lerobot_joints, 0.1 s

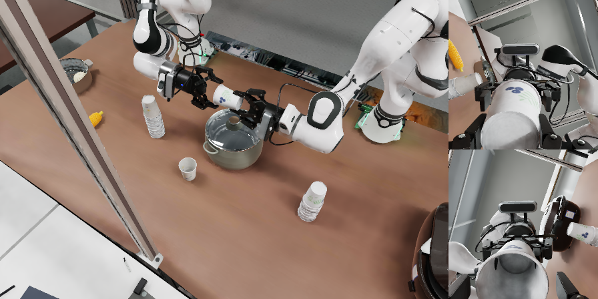R joints 20 14 9 -118 107 111 -66, 493 -9 375, -1 100 0, 34 0 -94, 89. L joints -15 10 -11 -124 -107 109 68, 490 48 375, 2 -100 0, -34 -1 94, 56. Camera 1142 422 1090, -51 -33 -80, -53 85 -1
{"right_j1.pos": 19.7, "right_j2.pos": 13.5, "right_j3.pos": 8.7, "right_j4.pos": -118.4, "right_j5.pos": 107.3, "right_j6.pos": 111.0, "right_j7.pos": -65.9, "right_grip.pos": 100, "left_j1.pos": -15.0, "left_j2.pos": 10.5, "left_j3.pos": -11.2, "left_j4.pos": -123.9, "left_j5.pos": -107.1, "left_j6.pos": 109.3, "left_j7.pos": 68.4, "left_grip.pos": 62}

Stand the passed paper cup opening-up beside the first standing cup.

{"right_j1.pos": 19.6, "right_j2.pos": 13.5, "right_j3.pos": 9.1, "right_j4.pos": -118.3, "right_j5.pos": 107.6, "right_j6.pos": 111.8, "right_j7.pos": -66.0, "right_grip.pos": 100, "left_j1.pos": -15.0, "left_j2.pos": 10.5, "left_j3.pos": -11.2, "left_j4.pos": -123.9, "left_j5.pos": -107.1, "left_j6.pos": 109.3, "left_j7.pos": 68.4, "left_grip.pos": 18}
